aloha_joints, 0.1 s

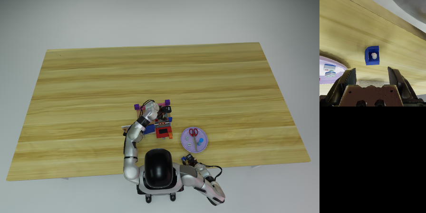R joints 41 -54 13 -22 27 12 16, 127 -181 50, 52 40 -75, -56 83 5, 47. L joints -95 15 -61 48 -20 48 -75, 356 -51 270, 5 -48 -87, 99 11 0, 38. Camera -110 -7 1299, 46 -1 -89, -4 -100 -1
[-1.665, 0.255, -1.061, 0.841, -0.357, 0.837, -1.305, 0.47, 0.714, -0.939, 0.228, -0.376, 0.469, 0.205, 0.287, 0.59]

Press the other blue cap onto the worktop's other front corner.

[-1.665, 0.255, -1.060, 0.842, -0.357, 0.837, -1.305, 0.49, 0.721, -0.945, 0.254, -0.394, 0.405, 0.208, 0.251, 0.61]
